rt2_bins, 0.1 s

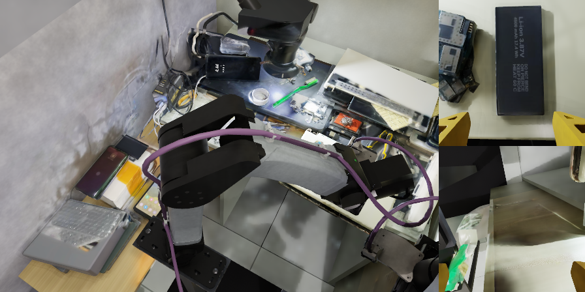R 127 -234 285, 14 0 -99, 97 -18 14, 93. L 280 -78 240, 55 -1 -84, -7 -100 -3, 61. Camera -118 2 868, 48 27 -83, 49 -87 0

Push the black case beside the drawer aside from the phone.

0 128 128 128 128 128 128 0 125 139 128 128 131 129 62
